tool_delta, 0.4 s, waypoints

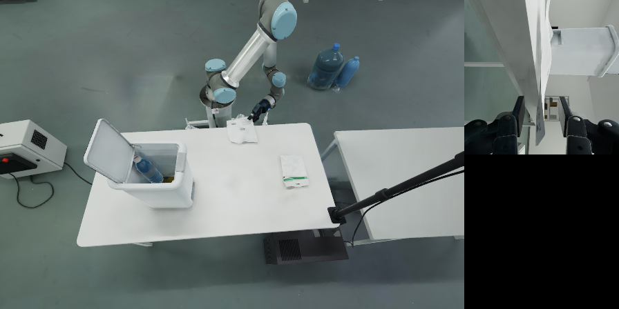R 111 951 753, -65 4 -76, -2 -100 -3, 39. Camera 959, 0 88 48, 100 -1 0

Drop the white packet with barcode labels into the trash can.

R500500508500500500461
